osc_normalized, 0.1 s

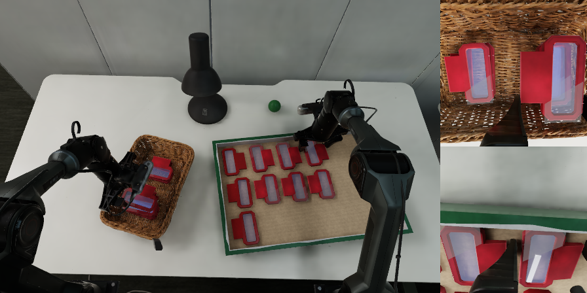R 454 -307 41, -6 0 -100, 17 -99 -1, 80. L 264 244 100, -9 -18 -98, -96 28 4, 70. Camera 0 0 889, 46 0 -89, 2 -100 1

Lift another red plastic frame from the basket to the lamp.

[0.001, 0.039, 0.098, 0.017, -0.050, -0.024, -0.60, 0.088, -0.056, 0.034, 0.120, -0.098, 0.116, -0.17]
